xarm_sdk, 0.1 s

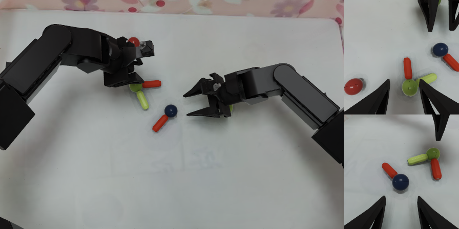R 401 -16 47, -7 84 -54, 100 9 0, 47. L 482 107 78, 0 -58 -81, -100 -1 1, 45. Camera 201 100 790, 23 -9 -97, -8 -99 7
right.set_servo_cartesian([400.6, -15.8, 46.6, 179.6, -57.1, 95.4])
right.set_gripper_position(397)
left.set_servo_cartesian([482.3, 107.2, 77.7, 179.6, -35.6, -89.1])
left.set_gripper_position(384)

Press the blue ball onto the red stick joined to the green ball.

right.set_servo_cartesian([400.8, -16.0, 46.9, 179.5, -57.0, 95.4])
right.set_gripper_position(404)
left.set_servo_cartesian([472.7, 97.8, 66.0, 179.8, -33.1, -86.2])
left.set_gripper_position(398)
